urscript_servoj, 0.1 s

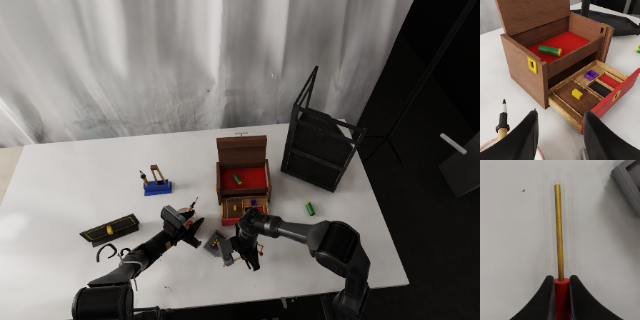R joints 56 106 -67 11 53 -61, 179 -1 52, -11 10 -99, 95 30 -8, 13. L joints -3 80 -17 59 -50 -30, 286 147 150, 65 -66 -38, -71 -70 1, 39. Camera -121 25 1057, 56 -4 -82, -9 -100 -1
servoj([0.9772, 1.8545, -1.1653, 0.1927, 0.9279, -1.0602]) # right
rq_move(221) # right
servoj([-0.0499, 1.3988, -0.2967, 1.0286, -0.8759, -0.5225]) # left
rq_move(157) # left

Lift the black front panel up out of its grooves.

servoj([0.9625, 1.8749, -1.1926, 0.2706, 0.9581, -1.3296]) # right
rq_move(255) # right
rq_move(153) # left
